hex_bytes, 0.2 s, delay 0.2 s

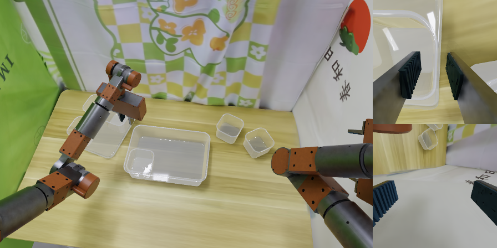R 373 575 275, 6 83 56, 9 -56 82, 88. L -224 899 573, -5 100 3, 92 6 -38, 30. Camera 953, 0 85 52, 100 0 0

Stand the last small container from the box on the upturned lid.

8008008008008008000007FB7F2770800800800A95
